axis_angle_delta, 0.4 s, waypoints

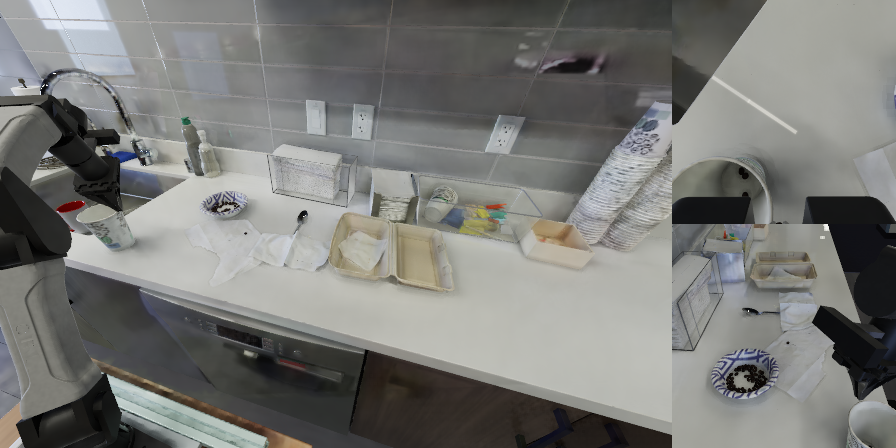R 349 309 128, 37 26 -90, 58 -82 0, 5. Camera 22 -369 482, 76 22 -61, 30 -95 3

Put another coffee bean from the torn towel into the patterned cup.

position: -1.9 3.5 2.8; rotation: 0.31 -0.38 0.87 12.5; gripper: 0.0
